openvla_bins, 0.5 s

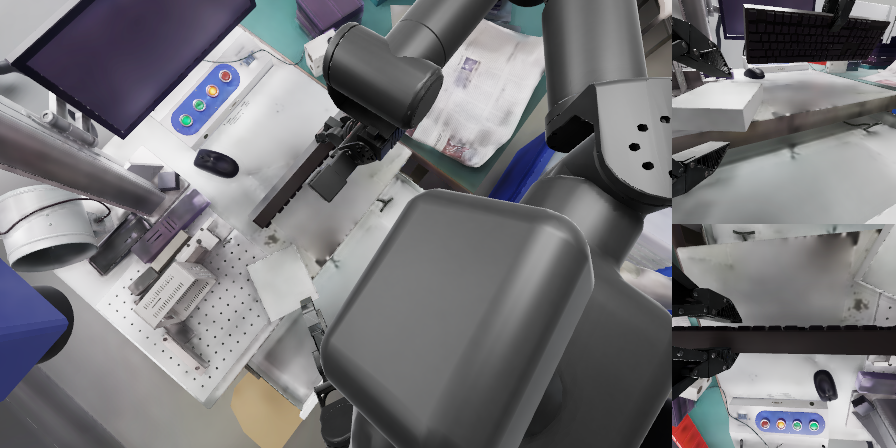R -18 -165 701, -33 -10 94, -71 -63 -32, 32. L -60 185 775, -37 -75 56, 18 53 83, 85. Camera 839, 0 -16 -99

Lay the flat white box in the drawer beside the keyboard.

128 128 128 128 128 128 37 127 126 129 128 128 128 200
